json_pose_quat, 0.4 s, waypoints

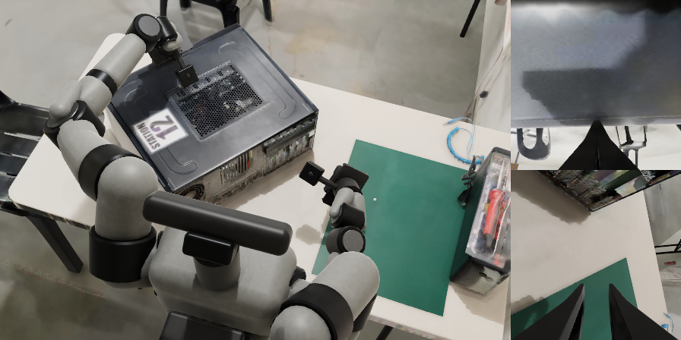R 442 -125 92, 75 27 -61, 66 -28 69, 20. L 593 360 184, 27 34 -90, -78 63 0, 0. Camera -266 -126 1242, 49 14 -86, 28 -96 0
{"right": {"position": [0.442, -0.125, 0.092], "rotation": [0.153, 0.685, 0.579, 0.416], "gripper": 0.020}, "left": {"position": [0.593, 0.360, 0.184], "rotation": [0.199, -0.420, 0.880, 0.097], "gripper": 0.000}}

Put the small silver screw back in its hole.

{"right": {"position": [0.465, -0.175, 0.069], "rotation": [0.064, 0.892, 0.414, 0.169], "gripper": 0.021}, "left": {"position": [0.591, 0.361, 0.180], "rotation": [0.193, -0.417, 0.883, 0.099]}}
